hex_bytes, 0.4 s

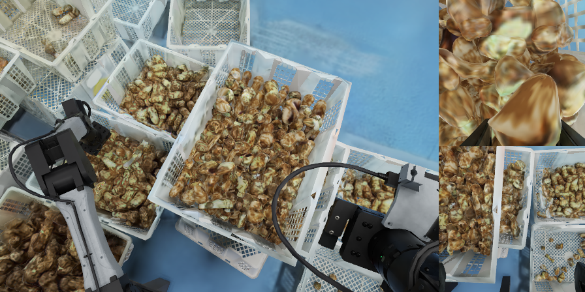R 221 432 42, 16 88 44, 94 0 -34, 98. L -424 967 380, -8 98 17, 51 -11 85, 47. Camera 1119, 1 93 36, 100 -1 0

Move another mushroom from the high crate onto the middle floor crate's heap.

8008008008008008000008008008027FD80E7E8583
